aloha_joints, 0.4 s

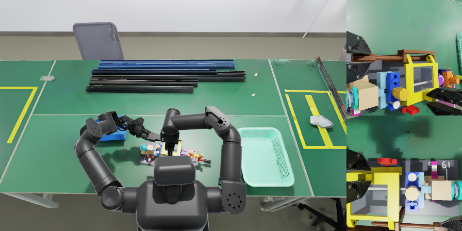R joints -106 -9 109 -95 -109 71 -7, 352 17 154, -3 0 -100, 99 -16 -3, 18. L joints 79 141 33 -72 65 -26 -48, 469 155 122, -10 -69 -71, -99 16 -1, 16. Camera -161 -12 1384, 54 1 -84, 1 -100 -1
[1.378, 2.467, 0.569, -1.253, 1.138, -0.460, -0.832, 0.15, -1.845, -0.155, 1.906, -1.664, -1.904, 1.240, -0.115, 0.17]

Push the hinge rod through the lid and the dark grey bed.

[1.363, 2.487, 0.569, -1.297, 1.139, -0.429, -0.796, 0.00, -1.845, -0.155, 1.906, -1.664, -1.904, 1.240, -0.115, 0.00]
